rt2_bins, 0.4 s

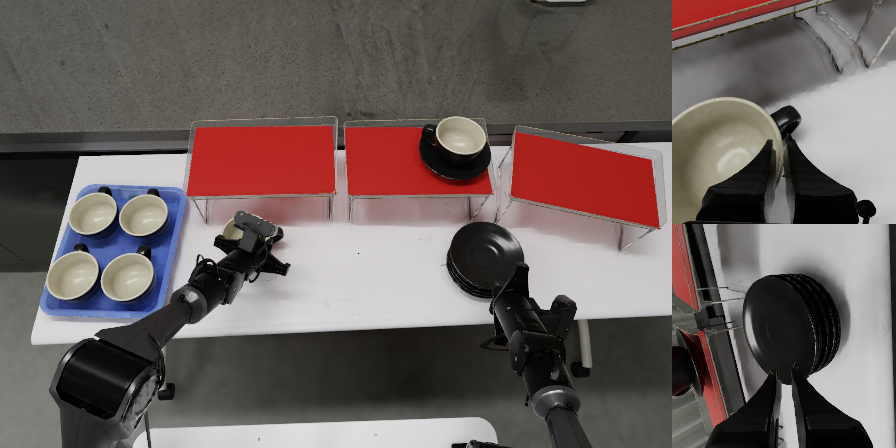R 297 -351 139, 73 -15 -67, -66 13 -74, 9. L 427 104 84, 68 -28 -68, -42 -91 -5, 6. Camera 1 0 936, 48 -5 -88, -4 -100 3

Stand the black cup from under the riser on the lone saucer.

0 116 130 115 126 122 128 214 128 128 128 128 128 128 255
